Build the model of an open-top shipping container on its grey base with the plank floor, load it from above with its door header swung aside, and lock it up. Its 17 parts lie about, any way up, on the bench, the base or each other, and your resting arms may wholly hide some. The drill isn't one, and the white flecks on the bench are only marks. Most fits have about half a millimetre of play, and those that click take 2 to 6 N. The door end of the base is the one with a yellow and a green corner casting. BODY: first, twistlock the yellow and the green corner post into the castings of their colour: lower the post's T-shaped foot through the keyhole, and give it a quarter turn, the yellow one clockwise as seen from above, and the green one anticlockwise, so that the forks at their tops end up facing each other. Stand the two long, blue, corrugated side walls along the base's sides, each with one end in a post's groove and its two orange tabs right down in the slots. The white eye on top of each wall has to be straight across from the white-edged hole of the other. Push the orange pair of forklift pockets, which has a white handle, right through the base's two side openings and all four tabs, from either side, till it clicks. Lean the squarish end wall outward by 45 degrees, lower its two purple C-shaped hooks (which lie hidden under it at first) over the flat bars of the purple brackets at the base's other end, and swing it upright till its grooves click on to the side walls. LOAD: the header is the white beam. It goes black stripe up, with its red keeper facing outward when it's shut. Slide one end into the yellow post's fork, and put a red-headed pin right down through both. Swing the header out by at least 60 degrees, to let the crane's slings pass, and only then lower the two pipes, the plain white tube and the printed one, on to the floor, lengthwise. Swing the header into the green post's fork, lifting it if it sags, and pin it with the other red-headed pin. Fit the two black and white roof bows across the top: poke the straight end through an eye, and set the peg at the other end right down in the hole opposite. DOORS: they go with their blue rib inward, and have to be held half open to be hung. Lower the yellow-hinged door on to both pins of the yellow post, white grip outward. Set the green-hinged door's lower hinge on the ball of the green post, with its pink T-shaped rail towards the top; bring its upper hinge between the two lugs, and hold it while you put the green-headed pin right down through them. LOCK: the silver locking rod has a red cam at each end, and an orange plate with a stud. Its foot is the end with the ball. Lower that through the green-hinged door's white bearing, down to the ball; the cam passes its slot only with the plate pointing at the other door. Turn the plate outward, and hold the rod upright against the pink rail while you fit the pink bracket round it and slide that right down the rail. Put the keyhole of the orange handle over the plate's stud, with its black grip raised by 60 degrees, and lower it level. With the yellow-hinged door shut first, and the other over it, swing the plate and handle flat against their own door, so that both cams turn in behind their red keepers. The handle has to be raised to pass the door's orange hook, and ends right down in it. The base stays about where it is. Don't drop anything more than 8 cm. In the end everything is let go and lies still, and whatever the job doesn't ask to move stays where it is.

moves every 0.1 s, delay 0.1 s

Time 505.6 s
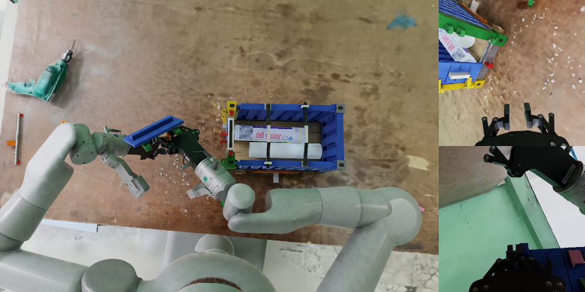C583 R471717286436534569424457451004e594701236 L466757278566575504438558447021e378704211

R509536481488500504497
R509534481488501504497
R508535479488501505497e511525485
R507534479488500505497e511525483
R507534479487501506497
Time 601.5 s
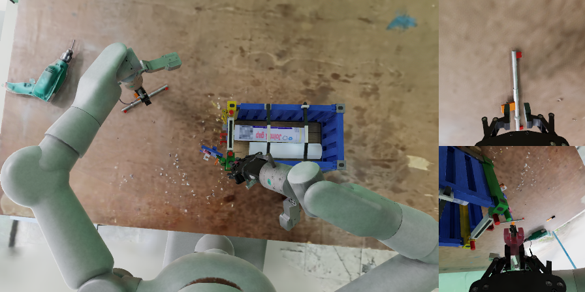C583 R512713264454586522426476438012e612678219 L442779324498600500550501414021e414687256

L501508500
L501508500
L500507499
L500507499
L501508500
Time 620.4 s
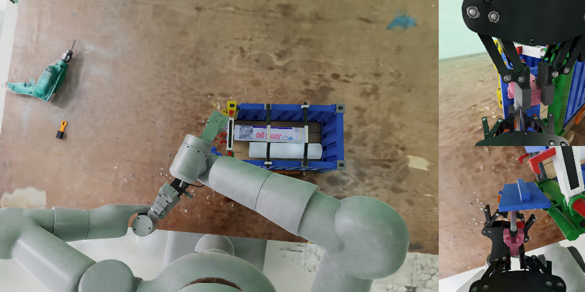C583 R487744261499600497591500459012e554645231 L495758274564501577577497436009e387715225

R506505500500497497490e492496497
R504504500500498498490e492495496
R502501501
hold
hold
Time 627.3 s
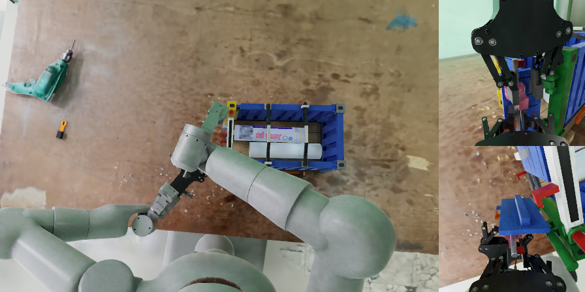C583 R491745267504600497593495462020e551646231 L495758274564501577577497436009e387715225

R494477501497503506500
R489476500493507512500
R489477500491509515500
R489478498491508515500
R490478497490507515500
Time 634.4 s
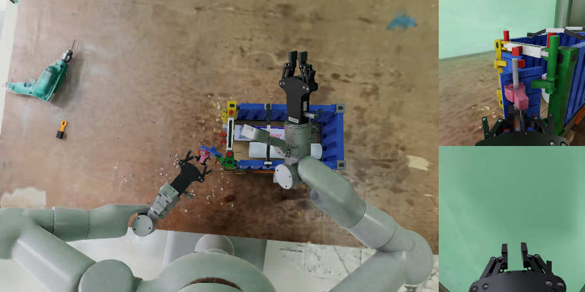C583 R544674318492455589555423467020e613718212 L495758274564501577577497436009e387715225

R524520506490501506500
R524522504490501507500
R526524503489501508500
R525523503490501507500
R525522501491500507500
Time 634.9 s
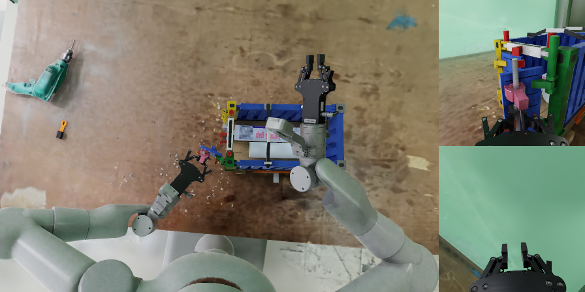C583 R556685321498472596564426480020e617718204 L495758274564501577577497436009e387715225

R526525499490500507500
R526524499490501506500
R525524497490501507500
R526525495490500508500
R525524495491500508500
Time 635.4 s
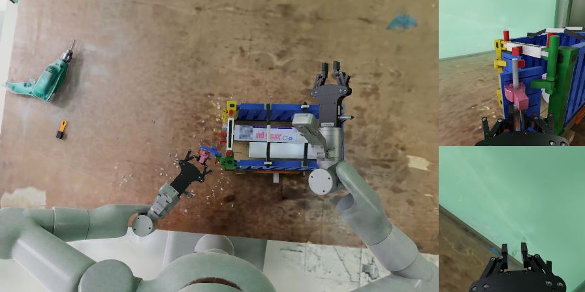C583 R568697320499490599574434494020e621716195 L495758274564501577577497436009e387715225

R526524493491501508500
R526525491491500508500
R526523490491500507500
R527523488491501508500
R527523486491501509500
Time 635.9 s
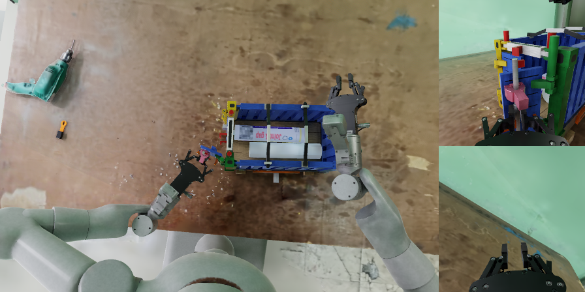C583 R580708316499505600584446504020e625710183 L495758274564501577577497436009e387715225

R526523486492500508500
R526521483492500509500
R527521480492500510500
R526518480493501508500
R527518478493501508500
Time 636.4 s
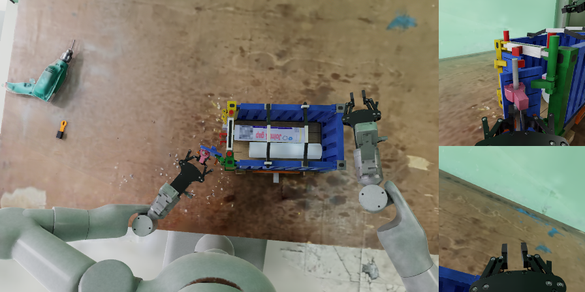C583 R593719307496519598593465511020e628694169 L495758274564501577577497436009e387715225

R526516476493500510500
R527516475493500509500
R527513473495500509500
R526510471496501510500
R526509472496501509500
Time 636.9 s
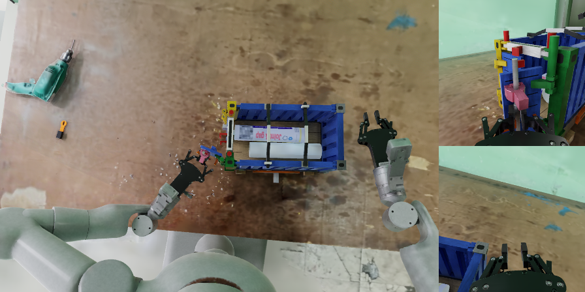C583 R603724295490526596598484515020e626679159 L495758274564501577577497436009e387715225

R518505482497501505500
R515501485499501504500
R511499485500500506500
R512500485499501505500
R510500488499501503500
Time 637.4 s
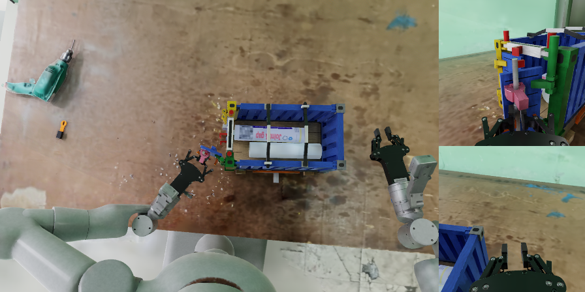C583 R609725287487527595599495515020e622669153 L495758274564501577577497436009e387715225

R508500490500500503500
R506500492
R507500493500501502500e498503491
R505500494e498504491
R504497495500500502500
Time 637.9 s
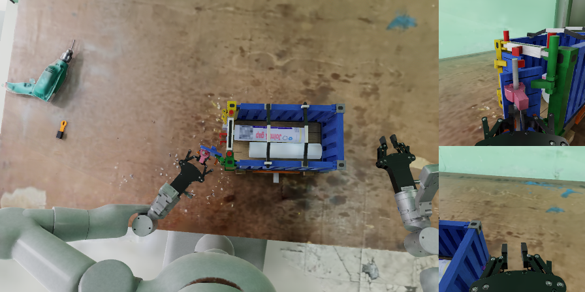C583 R612725283486527595599499515020e620667150 L495758274564501577577497436009e387715225

R503498495500500502500
R505500495500500502500
R503501497
R503500499
hold
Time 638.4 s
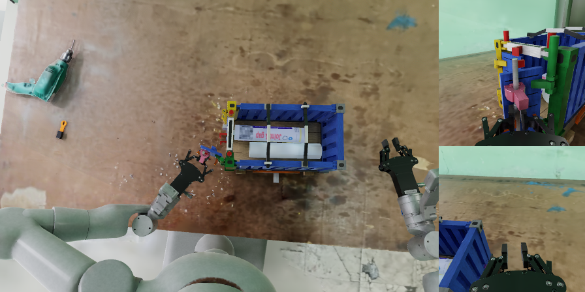C583 R612725281484526595599502516020e619667148 L495758274564501577577497436009e387715225

hold
L503500506
L506500512
L509500514
L510500511
L508500509
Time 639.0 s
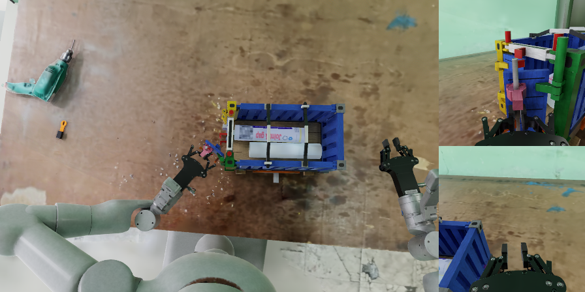C583 R613725281485526595599502515020e619667148 L498758279564501577577497436009e388715227

L505500505
L504500503
L505500503
L506500504
L507500504
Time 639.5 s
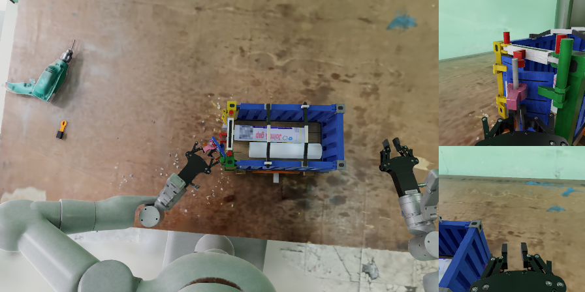C583 R613725281485526595599502515020e619667148 L500758281564501577577497436009e390717229

L507500504
L504500502
hold
hold
hold
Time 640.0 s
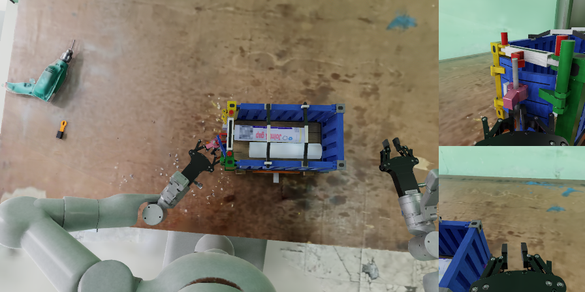C583 R613725281485526595599502515020e619667148 L502758282564501577577497436009e392718231

L500500501
L500499501
L500499501500500500514
L499499501500500500506
hold
L499498502
L500497502
L499497502
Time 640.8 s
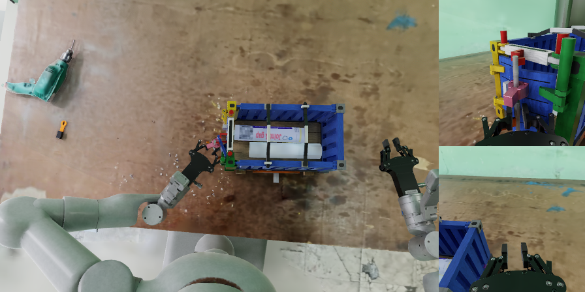C583 R613725281485526595599502515020e619667148 L502758281565501576576497435015e391717231

L499498501
hold
hold
L498499498
L496500496
L492501490
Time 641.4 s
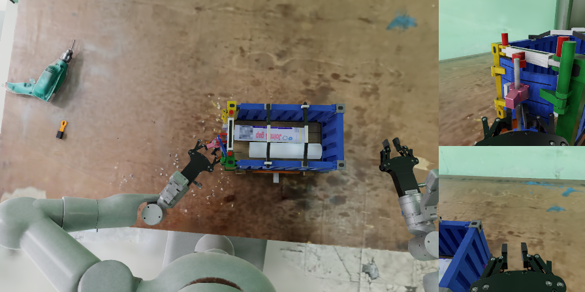C583 R613725281485526595599502515020e619667148 L501757281564500577577498436015e390717229

L488502485
L484503480
L482503478
L482499485504502503485
L482494494511504506485
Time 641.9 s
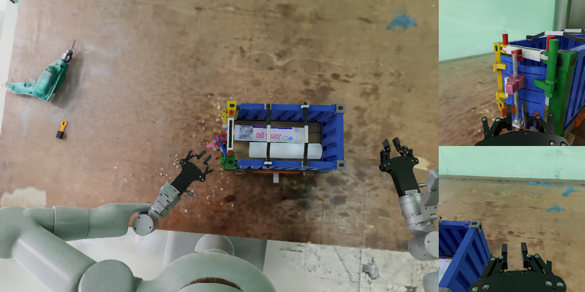C583 R613725281485526595599502515020e619667148 L494756273565499576576500435007e386713224

L484490498514505508493
L487489499513506508500
L488490499513506509500
L487491500513505509500e490487482
L489496500510503508500e492491485
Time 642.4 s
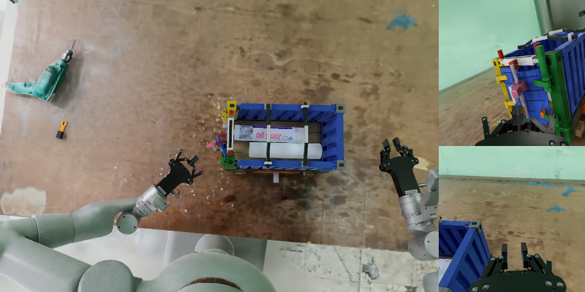C583 R613725281485526595599502515020e619667148 L488750272574491567566527430000e381706217

L490500500507502507500
L493501499506503506500
L492500501506503506500
L495500501504502504500
L498500501
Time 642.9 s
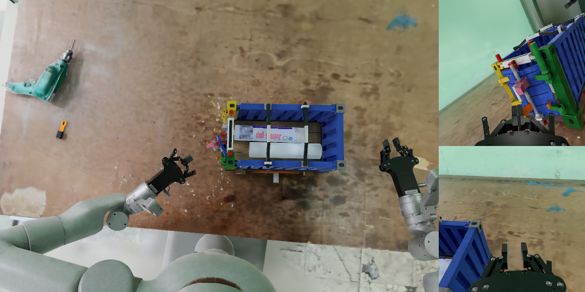C583 R613725281485526595599502515020e619667148 L484750272577492563560541431000e379703213

hold
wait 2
L507500505499500500500
L514499510
L518497512
L518497513
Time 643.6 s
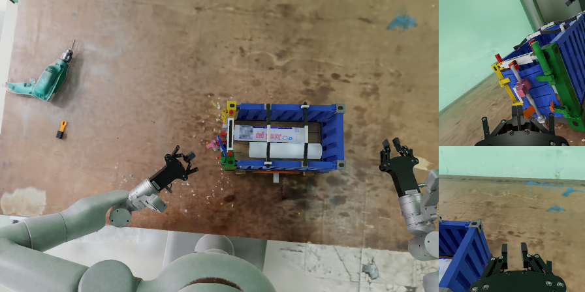C583 R613725281485526595599502515020e619667148 L488749275577492563560540431000e380704215

L519498512
L518499509
L513499506
L508500507
L506501508
